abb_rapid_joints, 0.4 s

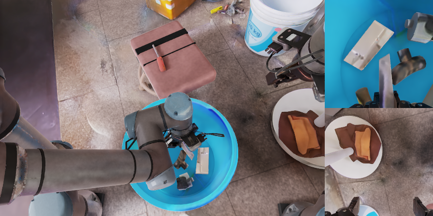R joints -38 -59 -115 -90 72 43, 353 -286 349, 31 -12 -94, -12 98 -16, 87. L joints 20 -81 128 -137 -91 -105, 269 21 49, -1 0 -100, -57 82 1, 25. Camera -2 -11 874, 45 13 -88, 6 -99 -11
T_ROB_R: MoveAbsJ [-38.1,-58.9,-114.7,-90.4,72.1,42.9], vmax, fine, tool0;
T_ROB_R: g_MoveTo 87.2;
T_ROB_L: MoveAbsJ [19.7,-80.9,127.9,-136.7,-90.6,-104.7], vmax, fine, tool0;
T_ROB_L: g_MoveTo 24.6;

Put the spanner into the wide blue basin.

T_ROB_L: MoveAbsJ [19.7,-80.8,127.9,-136.8,-90.6,-104.7], vmax, fine, tool0;
T_ROB_L: g_MoveTo 49.9;
